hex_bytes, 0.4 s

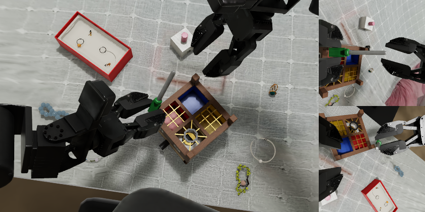R 89 668 280, -50 83 -25, -35 7 93, 39. L -14 700 185, 67 59 46, 65 -16 -74, 20. Camera 867, 0 97 26, 100 0 0

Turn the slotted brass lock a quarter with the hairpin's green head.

9E279773361497CC9A84F99167F9929B8C9C8CEFFF
